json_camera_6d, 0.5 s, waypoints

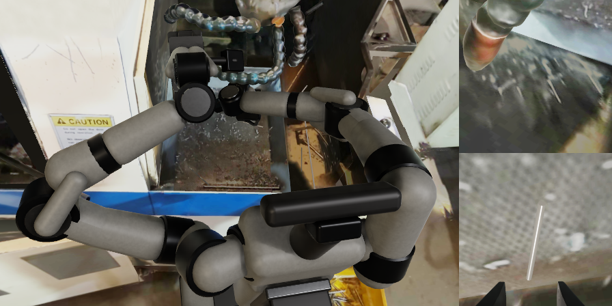R 81 -106 1124, 27 44 85, 15 -90 42, 27. L -94 -178 770, -15 -7 99, 7 99 8, 89. Camera 965, 7 -48 -87
{"right": {"position": [0.081, -0.106, 1.124], "rotation": [-0.950, -0.014, 0.312, 0.150, -0.896, 0.418], "gripper": 0.027}, "left": {"position": [-0.094, -0.178, 0.770], "rotation": [0.986, -0.084, 0.145, 0.073, 0.994, 0.081], "gripper": 0.089}}

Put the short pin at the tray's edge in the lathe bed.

{"right": {"position": [0.080, -0.098, 1.144], "rotation": [-0.952, 0.004, 0.305, 0.133, -0.895, 0.426], "gripper": 0.028}, "left": {"position": [-0.094, -0.178, 0.770], "rotation": [0.986, -0.084, 0.145, 0.073, 0.994, 0.081], "gripper": 0.089}}
